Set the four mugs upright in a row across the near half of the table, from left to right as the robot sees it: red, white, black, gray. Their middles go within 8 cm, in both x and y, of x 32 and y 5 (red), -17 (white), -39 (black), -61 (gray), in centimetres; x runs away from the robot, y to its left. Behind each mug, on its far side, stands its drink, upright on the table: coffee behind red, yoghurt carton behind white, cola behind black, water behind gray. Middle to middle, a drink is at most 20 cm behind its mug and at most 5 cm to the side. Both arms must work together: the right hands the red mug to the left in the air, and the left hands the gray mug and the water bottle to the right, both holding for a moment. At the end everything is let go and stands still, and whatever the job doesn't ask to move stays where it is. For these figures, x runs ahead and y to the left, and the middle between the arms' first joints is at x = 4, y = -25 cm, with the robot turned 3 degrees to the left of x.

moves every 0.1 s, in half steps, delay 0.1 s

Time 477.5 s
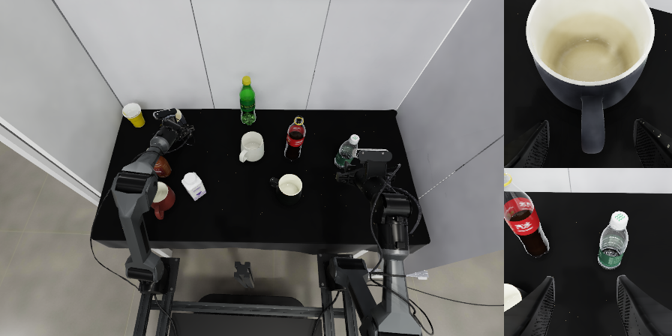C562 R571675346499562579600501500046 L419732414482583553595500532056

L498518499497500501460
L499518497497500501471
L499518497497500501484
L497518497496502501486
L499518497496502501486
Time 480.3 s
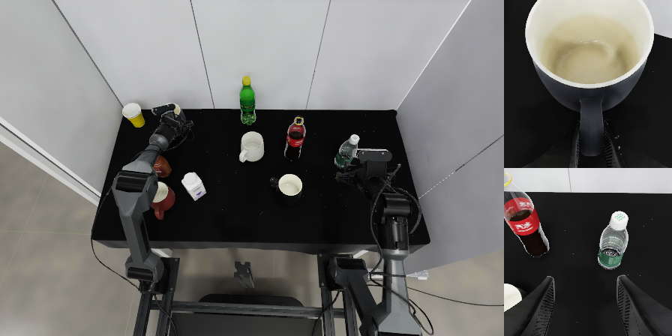C562 R571675346499562579600501500046 L418726418482580557594498533015

L505358504516504501490
L508352501516508501490
L509350497515510501490
L521354486515514501490
L533362475515518501490
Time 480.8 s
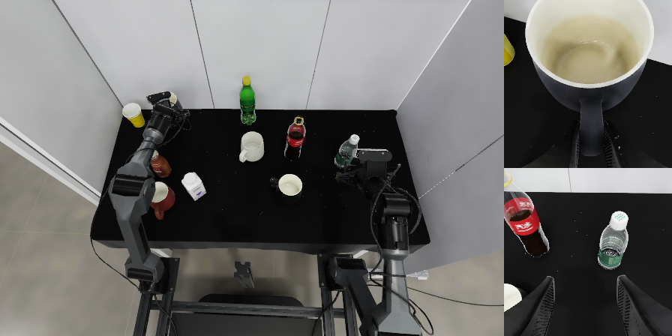C562 R571675346499562579600501500046 L419711418483580558595498530015

L539368471515518501490
R485502506498494499500 L558386464515524501490
R472504514496488499500 L572402458515528501490
R464504520496484499500 L580416455513530500490
R453502527497480497500 L584434449513530500490
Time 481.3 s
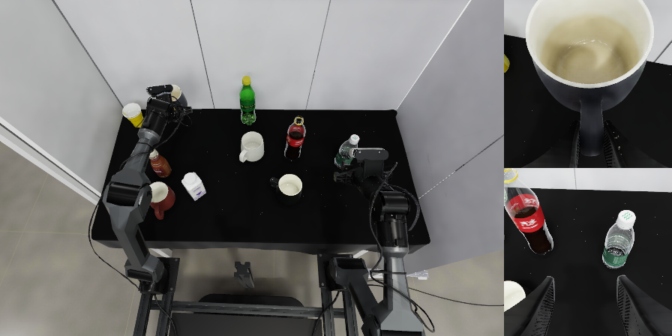C562 R567677348495564577600501505046 L429696410492579560599498515015

R445498535499476496500 L582446447511530499490
R437496538499474496500 L582452449513530498490
R439494539502474494500 L581450451516532497490
R440494537502476494500 L580446448518532497490
R442494536502476494500 L578444448518532495490
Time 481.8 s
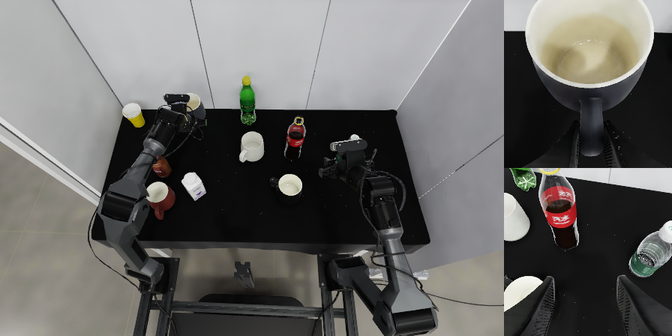C562 R557679353485568572598500521046 L442697399502581558600499498015

R441494533502478494500 L575446443516532495490
R439494533502478494500 L570448439516532495490
R438494530502478494500 L569450436516532495490
R439492526502478494500 L562450432516532495490
R438492524502476492500 L559450429517532493490
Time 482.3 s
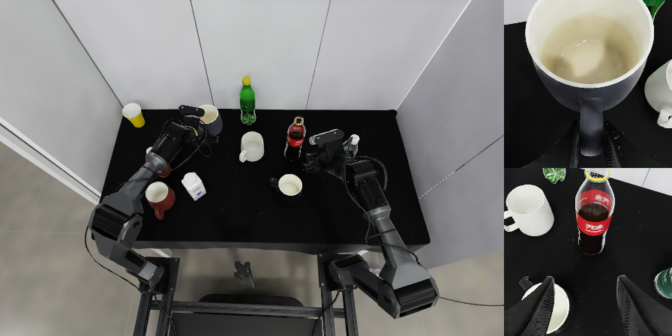C562 R543682360475572565593498537046 L457697384515581556597500475015

R436494521502476492500 L555452427515532492490
R436494517502476494500 L549452426515532492490
R435496512500476494500 L546454423515532492490
R434496508500478494500 L544454422515532492490
R432498501500476494500 L542460421516534490490
